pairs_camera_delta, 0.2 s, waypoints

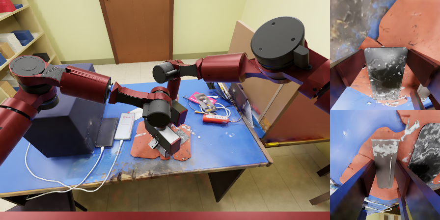R 2 76 729, -14 78 61, 64 54 -54, 31. L -12 162 658, 1 70 71, -64 -54 55, 67. Base. Camera 605, -2 -70 -71

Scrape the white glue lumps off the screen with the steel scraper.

R: position x=-2 y=+2 z=-1 rotation rx=-0.3 ry=-0.3 rz=+0.2 grip=-31 | L: position x=+0 y=+2 z=-1 rotation rx=+0.0 ry=+0.0 rz=+0.0 grip=-40 | base forward=+0 left=+0 turn_left=+0.0
